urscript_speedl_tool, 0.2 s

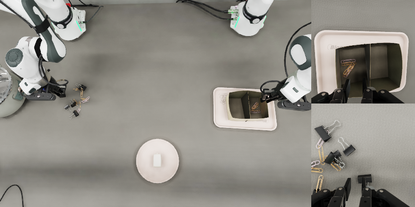R -543 980 413, 1 100 0, -100 1 2, 24. L 458 894 329, -21 98 1, -98 -21 4, 27. Camera 1035, -4 94 34, 100 4 0

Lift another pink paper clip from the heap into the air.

speedl(in_tool([0.003, -0.077, 0.002, -0.01, -0.01, 0.69]), a=5) # right
rq_move(189) # right
speedl(in_tool([0.000, 0.000, 0.000, 0.00, 0.00, 0.00]), a=5) # left
rq_move(180) # left
